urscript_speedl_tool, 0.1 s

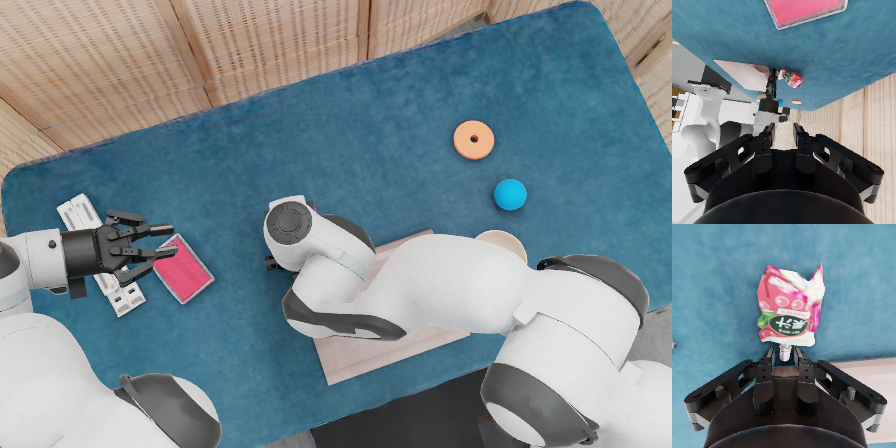R -70 1185 221, 0 100 0, 97 0 23, 32. L -291 983 222, 90 36 24, -30 14 94, 30. Camera 1206, 0 97 25, 100 0 0

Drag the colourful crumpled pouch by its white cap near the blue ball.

speedl(in_tool([0.000, 0.000, 0.000, 0.00, 0.00, 0.00]), a=5) # right
rq_move(169) # right
speedl(in_tool([0.000, 0.000, 0.000, 0.00, 0.00, 0.00]), a=5) # left
rq_move(165) # left
